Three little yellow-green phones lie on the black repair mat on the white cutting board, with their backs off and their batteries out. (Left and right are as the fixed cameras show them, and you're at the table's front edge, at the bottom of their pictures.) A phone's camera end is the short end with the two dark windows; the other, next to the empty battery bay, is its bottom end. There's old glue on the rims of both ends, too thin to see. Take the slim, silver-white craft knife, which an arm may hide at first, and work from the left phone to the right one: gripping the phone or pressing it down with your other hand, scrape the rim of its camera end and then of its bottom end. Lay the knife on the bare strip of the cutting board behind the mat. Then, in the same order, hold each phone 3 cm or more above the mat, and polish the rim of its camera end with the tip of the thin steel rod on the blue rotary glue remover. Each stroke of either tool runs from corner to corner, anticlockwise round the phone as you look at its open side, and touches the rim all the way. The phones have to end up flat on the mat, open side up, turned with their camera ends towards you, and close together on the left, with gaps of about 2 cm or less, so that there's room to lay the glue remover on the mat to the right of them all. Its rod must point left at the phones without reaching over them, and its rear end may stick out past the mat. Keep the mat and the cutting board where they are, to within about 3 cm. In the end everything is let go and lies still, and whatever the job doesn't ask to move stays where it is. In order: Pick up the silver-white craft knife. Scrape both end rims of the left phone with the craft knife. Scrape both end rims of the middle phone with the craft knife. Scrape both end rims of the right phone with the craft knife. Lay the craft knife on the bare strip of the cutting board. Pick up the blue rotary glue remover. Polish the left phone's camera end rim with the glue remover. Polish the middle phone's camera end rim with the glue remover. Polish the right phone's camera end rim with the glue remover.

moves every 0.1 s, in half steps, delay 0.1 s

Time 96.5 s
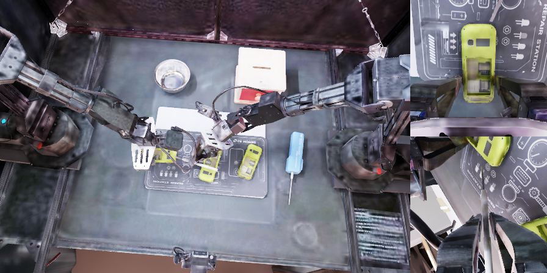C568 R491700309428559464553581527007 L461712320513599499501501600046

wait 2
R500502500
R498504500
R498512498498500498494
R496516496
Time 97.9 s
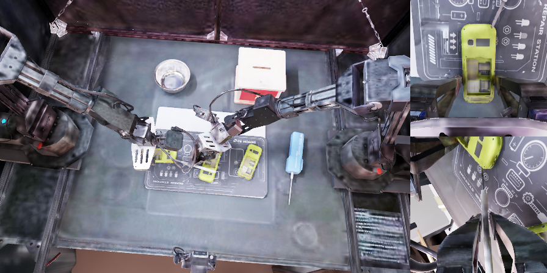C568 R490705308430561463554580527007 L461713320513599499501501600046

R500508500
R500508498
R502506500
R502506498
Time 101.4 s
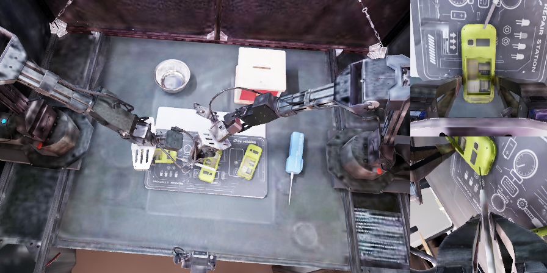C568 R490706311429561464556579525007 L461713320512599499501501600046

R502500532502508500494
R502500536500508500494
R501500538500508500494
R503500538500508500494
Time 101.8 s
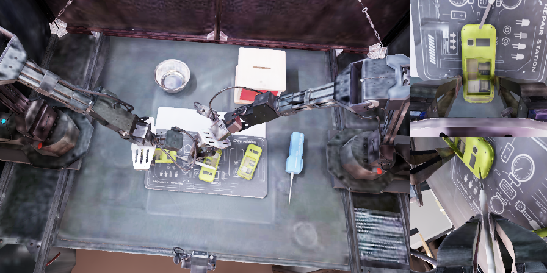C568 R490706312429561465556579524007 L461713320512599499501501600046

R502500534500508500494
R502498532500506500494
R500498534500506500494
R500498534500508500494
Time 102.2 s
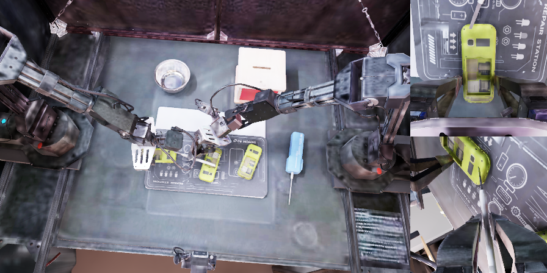C568 R490706314428561466556579524007 L461713320512599499501501600046

R500498536502508500494
R499498538502508500494
R501498538500508500494
R503492538500510500494
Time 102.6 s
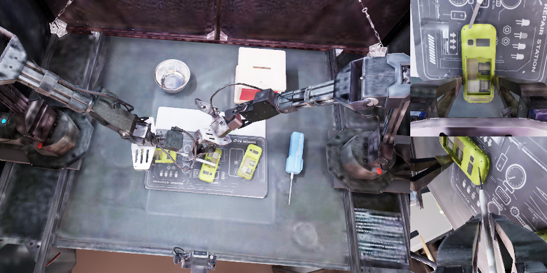C568 R490706315429561466556579524007 L461713320512599499501501600046

R509490538500510500494
R520474533500510502494
R532460528502510504494
R530454522502506506494 L500496500
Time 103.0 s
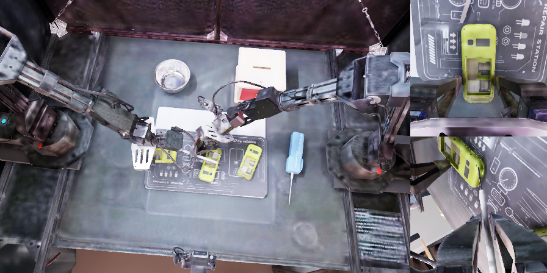C568 R493705317428562468558579522007 L461713320512599499501501600046

R523456514501504508494 L500494498
R513470513500504506494 L500482500500504500490
R505478514500504504494 L500470500500508500490
R501482514 L506468500504532502490
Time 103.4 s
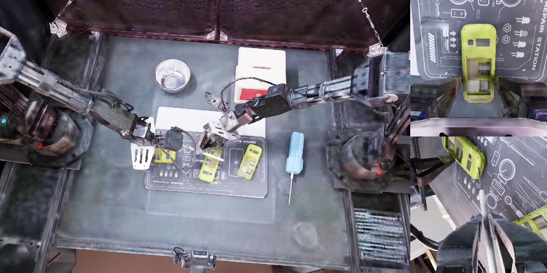C568 R496701318427561469557579522007 L461712320511599499502500600046

R501484514 L510472499506556502490
R501482514 L514482497508588505490
R499482514 L516488497511608507490
R501486512 L518494497511620509490
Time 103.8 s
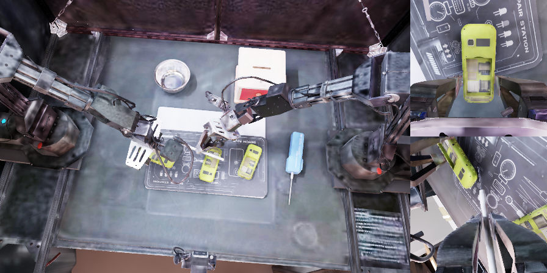C568 R496700318427561470557579522007 L462708320508600500544497590046

R500494506 L516498499509622511490
L516498497507620512490
L516498497505620512490
L514498497501620512490
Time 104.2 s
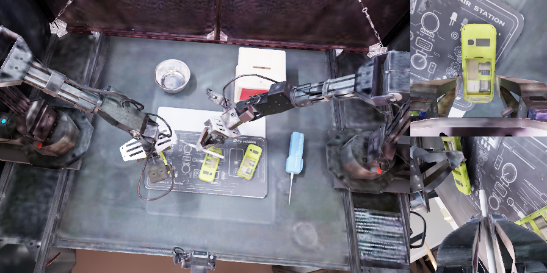C568 R496699320426560470556580521007 L464708320502600502595498530046

L514496499499620512490
L514498499497618512490
L514498501495616512490
L512498503493616513490
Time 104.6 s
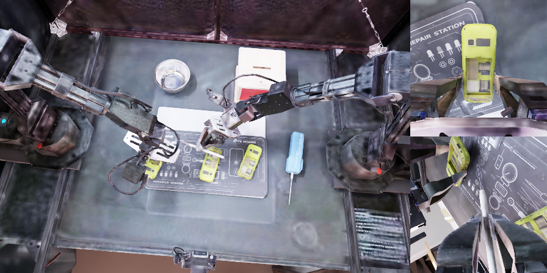C568 R496699320426560470556580521007 L466708319496600502587505452046

L512498505491614513490
L512498505489608513490
L510498505487602513490
R498502494500498500494 L510496503489576509490
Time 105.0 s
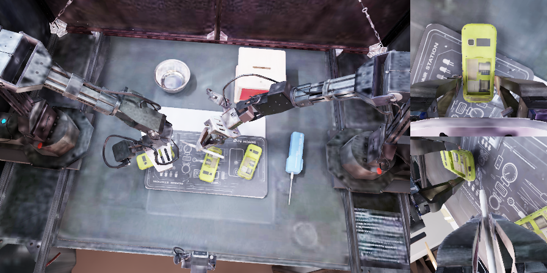C568 R496699320426560470556580521007 L469708319490599502521504402046

R495502490 L506498506492552507490
R486512467500490500494 L502504504496524504490
R477518449500484502494 L500510506498508504490
R472524438500482502494 L500518506
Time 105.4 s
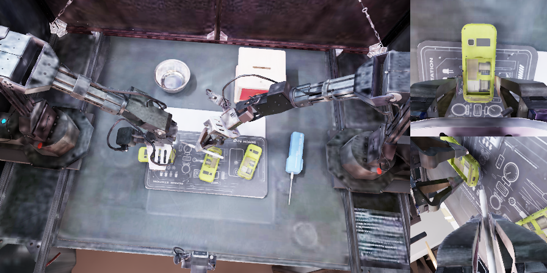C568 R495699318426560469556580522007 L470708319487599501499501400046

R472524436500482500494 L500524506
R479516455500488500494 L498520506
R486510473500492500494 L496516506
R491506487 L494508506
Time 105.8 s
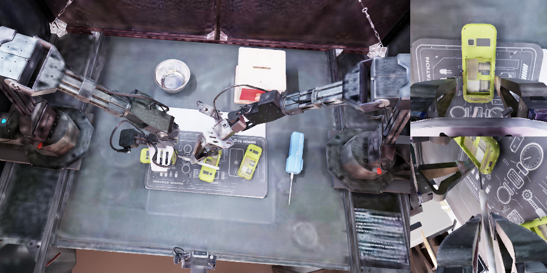C568 R492702310428559463553581526007 L471711319488599501498501400046

R493508488 L490506507
R495508490 L492502507
R495508490 L490502507
R495508490 L490504507
R495508490 L492504505
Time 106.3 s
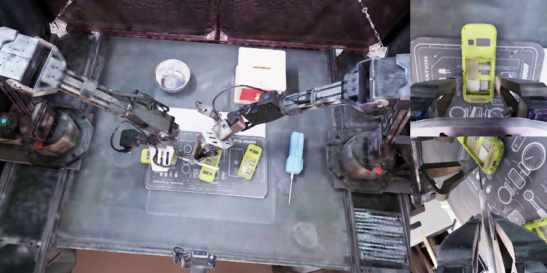C568 R492702310428559463553581526007 L471712319488599501498501400046

R497504490 L492502505
R497502492 L496500502
hold
hold
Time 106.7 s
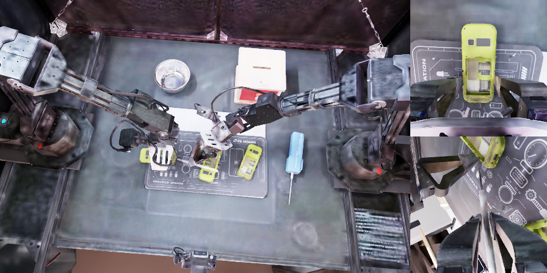C568 R491703309429559462553581526007 L470713320487599501499501400046

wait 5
R500502498
R500504496
R498508496
R498512494498500496494
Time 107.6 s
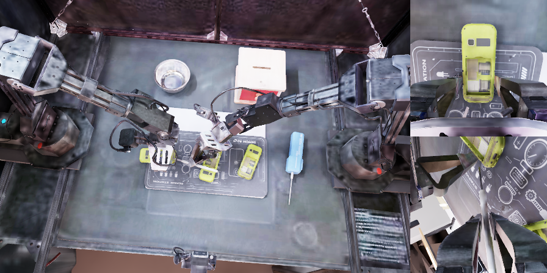C568 R491703308429559462553581527007 L470713320487599501499501400046

R500510496
R500506498
R500508498
R498508500
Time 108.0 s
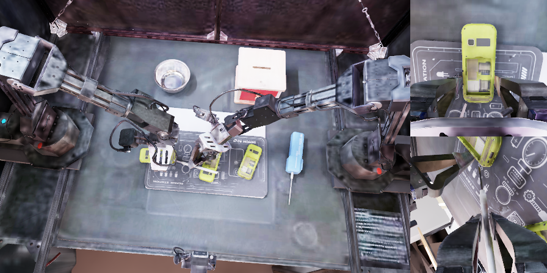C568 R491705308430560462554580527007 L470713320487599501499501400046

R500510500
R500508500500500498494
R500506500
R502508498
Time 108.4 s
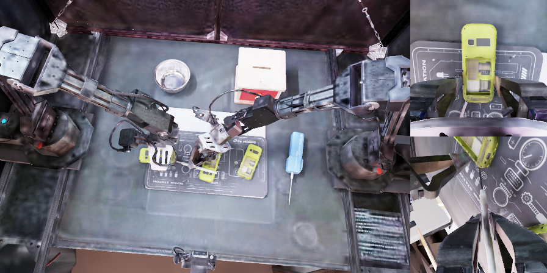C568 R490706308430560462554580527007 L470713320486599501499501400046

R502508498
R504508498
R504506498
R502506498
R504508500
R504506500
R502504500
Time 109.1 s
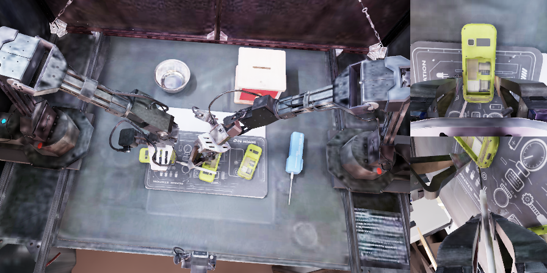C568 R490706308430560462554580527007 L470713320486599501499501400046

R504506498
R504506500
R504506500
R504506500
R502504500
R504506500
R504506500
R502504500
R504504500
R504504502
R504504504
R505502508
R503500510500502500494
R503502514
R503502518498504498494
R503502522
R503504522500506498494
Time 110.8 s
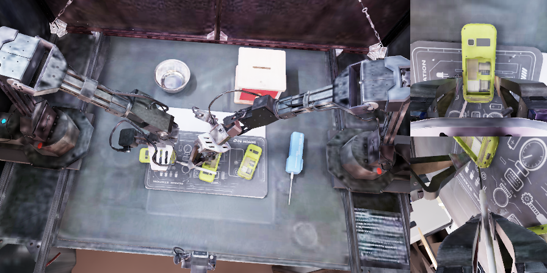C568 R490706308430560461554580526007 L470713320486599501499501400046

R504504524
R504504528502506498494
R502502532500506500494
R502504534502508500494
R502502536500508500494
R504504536502508498494
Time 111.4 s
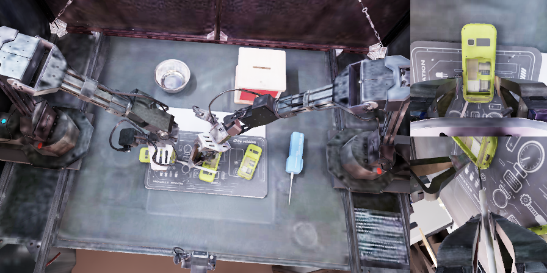C568 R490706309430560462554580525007 L470713320486599501499501400046

R505504538502508498494
R503504538502508498494
R503502540502508500494
R503504544500510498494
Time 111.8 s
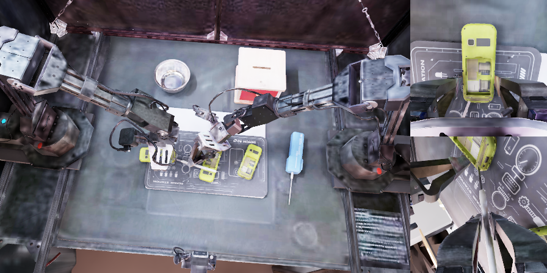C568 R490706309430560462554580526007 L470713320486599501499501400046

R503504546500510498494
R503502546502510500494
R503502548502510500494
R503502544502510500494
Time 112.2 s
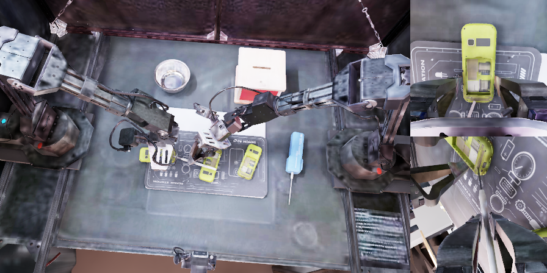C568 R490706312429560463555580524007 L470713320486599501499501400046

R503502538500508500494
R502502536500508500494
R503504538502508498494
R503502538502508498494
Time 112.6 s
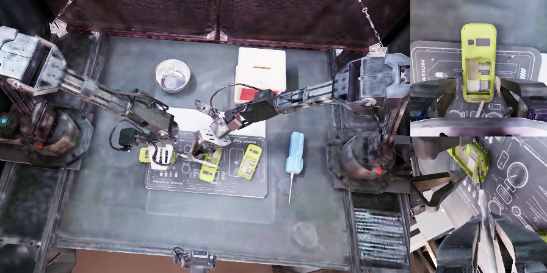C568 R490706314428560464555580523007 L470713320486599501499501400046

R503502538502508500494
R503502540502510500494
R503504542502510500494
R506494536502508500494
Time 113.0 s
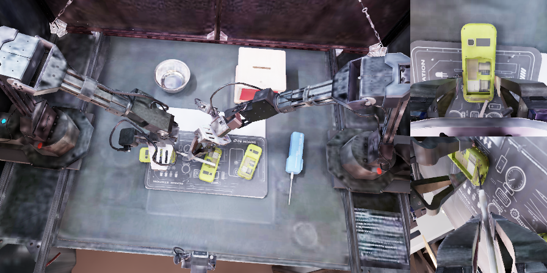C568 R490706315428560465556580523007 L470713320486599501499501400046

R510488529502506502494
R518472527502506504494
R522452523503506508494
R531440510503502510494 L500500502
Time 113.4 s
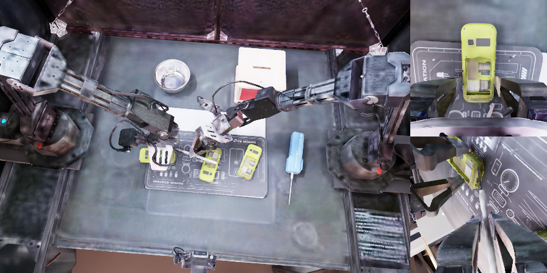C568 R492705318427560467556580522007 L470713319486599501499501400046

R542440493503498510494 L500496504
R561450478503496508494 L500488504500492498490
R576458465503494508494 L498482502500486498490
R587466452501490508494 L494484500500456498490
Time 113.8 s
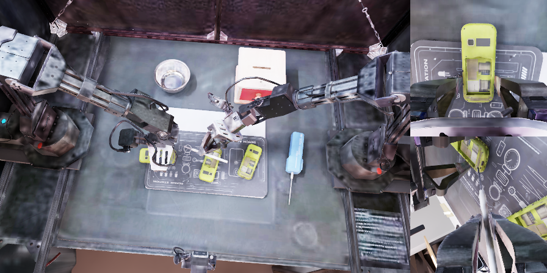C568 R500698315426559467554581523007 L470711319487599501500501400046

R592472442498488506494 L490490501502430496490
R596478437498488506494 L482498497500398498490
R596484439500488506494 L478502495500378498490
R588490444500488506494 L476504496498368500490
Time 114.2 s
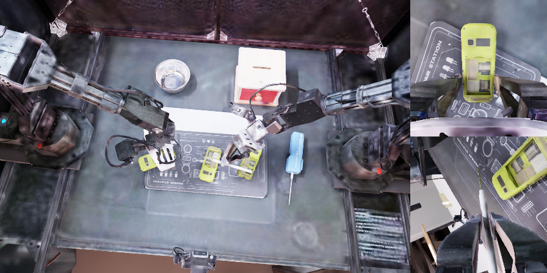C568 R516695305427557462550582527007 L470709318491600496547501412046

R581494450500488504494 L476506496496366502490
R560500466498490502494 L478506495494384504490
R541504477498494500494 L480506497494402504490
R521504489 L484508503496436504490
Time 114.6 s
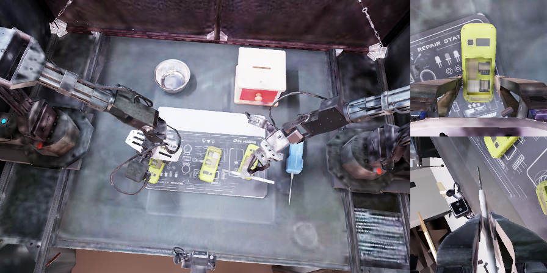C568 R528695298429556458548583529007 L467709315497599489596500471046

R510498493 L488508505496462502490
R504498498 L490514507498482502490
R504498500 L491520509500490502490
R504498500 L493522509500494502490
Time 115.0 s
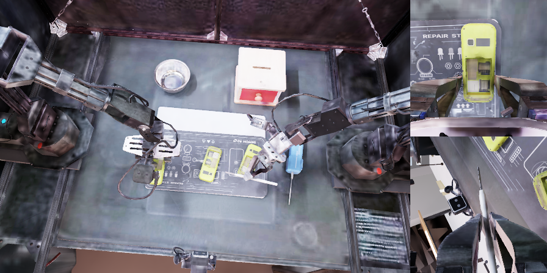C568 R529695296429556457548583529007 L466709315499599487600500491046

R504498500 L490522507500496504490
L490520507500496506490
L490516507500496506490
L489514509500496504490
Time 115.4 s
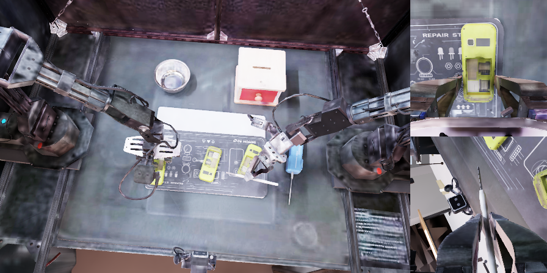C568 R530695296429556457547583530007 L466711315500599487600499492046

L489514509500496504490
L491512509500496504490
L492510507
L494506504
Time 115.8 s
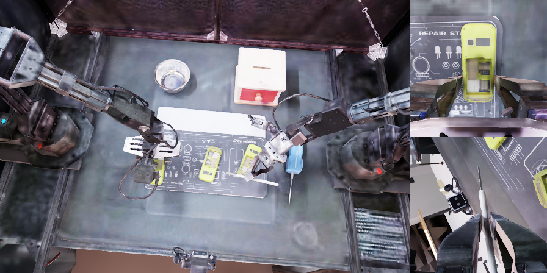C568 R530695296429556457547583530007 L466712316499599487600500493046

L496504502
hold
hold
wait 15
L502500500500500500514
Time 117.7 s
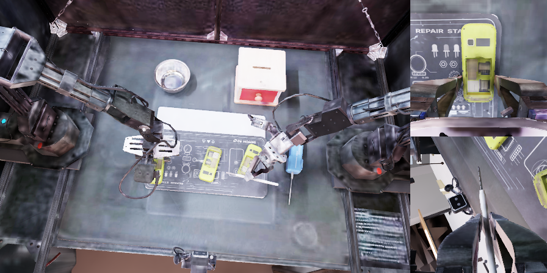C568 R530695296429556457547583530007 L465712316498599487600501494046

L508498499500500500511
L506488498500500500509
L506474500
L508458499
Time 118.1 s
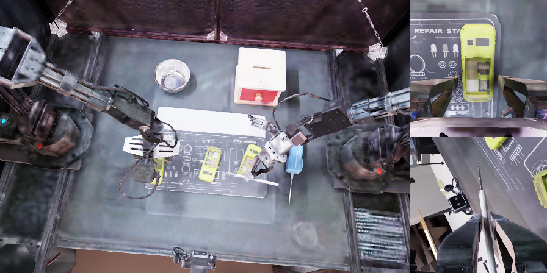C568 R530695296429556457547583530007 L465712316497599487600502494056

L512444499
L522456499500504496500
L530468498500506496500
L566480502500512498500
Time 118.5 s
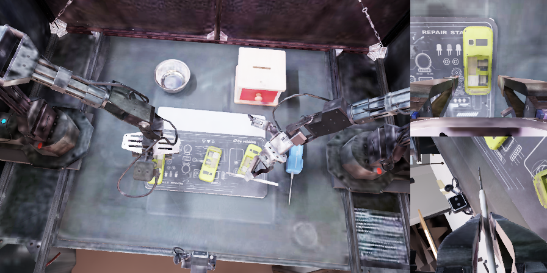C568 R530695296429556457547583530007 L466706316497599487600503494056

L597490506500520500500
L619496508500526498500
L629494509500526496500
L603494507500520496500
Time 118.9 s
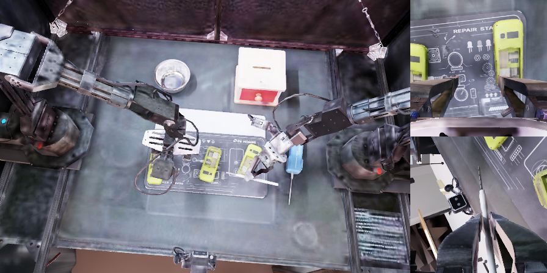C568 R530695296429556457547583530007 L484706317495599488598503480056

L573492505500516496500
L540490503500510496500
L522490501
L514488499
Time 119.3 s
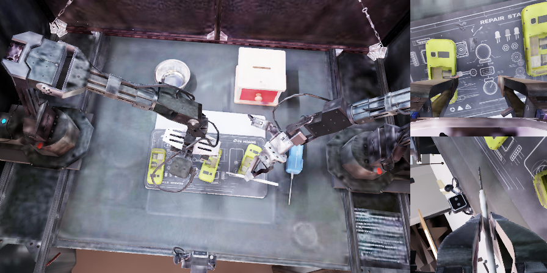C568 R530695296429556457547583530007 L492706317494599488597503474056

L510488501
L510488501
L510488501
L506490500
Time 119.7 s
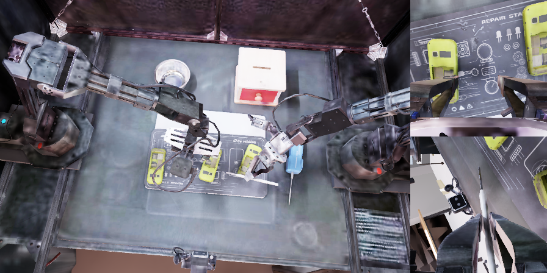C568 R530695296429556457547583530007 L492706317494599488596502473056

L504494500
L504494500
L502496500
L502494500
hold
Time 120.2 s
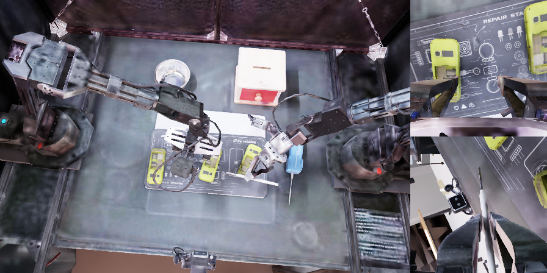C568 R530695296429556457547583530007 L493705317495599488596502473056

L502496502
hold
L506500500500500500508
L510500501500500500508
L526506502500500500505
L534514504
L544522501
